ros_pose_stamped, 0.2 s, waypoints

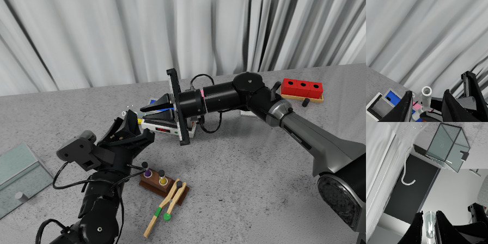R 385 76 199, 6 96 -26, -88 -7 -47, 9. L 347 122 233, 98 -18 0, -13 -74 66, 28. Camera 8 50 657, 60 -8 -80, -14 -99 0
right_pose: {position: {x: 0.3852, y: 0.0763, z: 0.1994}, orientation: {x: -0.672, y: 0.423, z: 0.289, w: 0.535}}
right_gripper: {position: 0.0092}
left_pose: {position: {x: 0.3469, y: 0.1215, z: 0.2334}, orientation: {x: 0.682, y: 0.189, z: 0.637, w: 0.306}}
left_gripper: {position: 0.0278}

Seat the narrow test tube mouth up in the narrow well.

right_pose: {position: {x: 0.3850, y: 0.0763, z: 0.1986}, orientation: {x: -0.672, y: 0.420, z: 0.291, w: 0.536}}
right_gripper: {position: 0.0000}
left_pose: {position: {x: 0.3590, y: 0.1205, z: 0.2336}, orientation: {x: 0.676, y: 0.195, z: 0.641, w: 0.306}}
